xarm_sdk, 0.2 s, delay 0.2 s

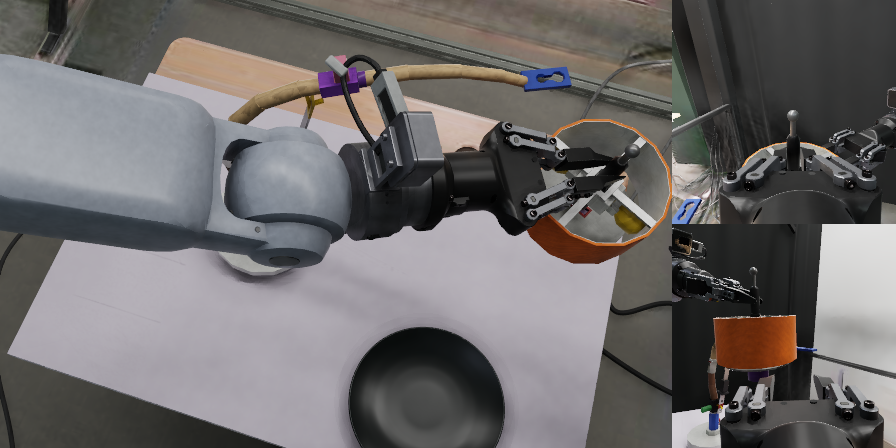R 509 -223 341, 48 87 4, 87 -49 6, 45. L 500 -110 437, 49 -84 -25, -87 -48 -10, 15. Camera 156 30 983, 37 12 -92, 32 -95 0
right.set_servo_cartesian([508.7, -223.5, 341.4, 56.1, -85.9, -175.2])
right.set_gripper_position(425)
left.set_servo_cartesian([499.8, -109.6, 436.9, -158.5, -74.5, -82.0])
left.set_gripper_position(138)

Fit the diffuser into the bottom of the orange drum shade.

right.set_servo_cartesian([573.0, -251.7, 381.2, 148.3, -82.2, -264.6])
right.set_gripper_position(431)
left.set_servo_cartesian([549.4, -91.9, 368.8, -167.7, -74.6, -52.2])
left.set_gripper_position(0)
